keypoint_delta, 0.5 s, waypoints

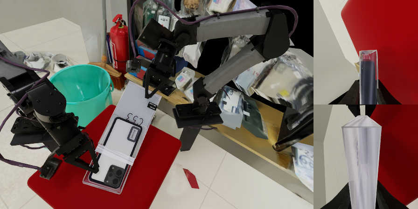R 2 338 341, -34 44 -83, -20 83 52, 22. L -122 423 156, 65 53 -54, -23 82 53, 15. Camera 861, 7 74 67, 100 -9 0

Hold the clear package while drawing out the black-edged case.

R537501523462481512470475500 L476497511479482461473490471
